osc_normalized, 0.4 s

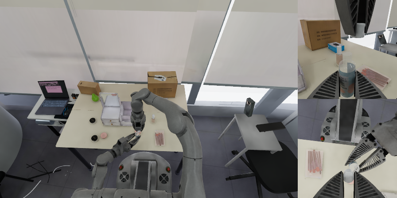R 486 27 232, -1 1 -100, -11 99 1, 22. L 489 43 129, 73 -61 -30, -64 -77 0, 32. Camera -78 -66 1264, 64 2 -77, 3 -100 0

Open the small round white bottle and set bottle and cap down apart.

[0.040, -0.295, -0.119, -0.002, -0.004, 0.000, 0.74, 0.000, 0.000, 0.000, 0.000, 0.000, 0.000, 0.59]
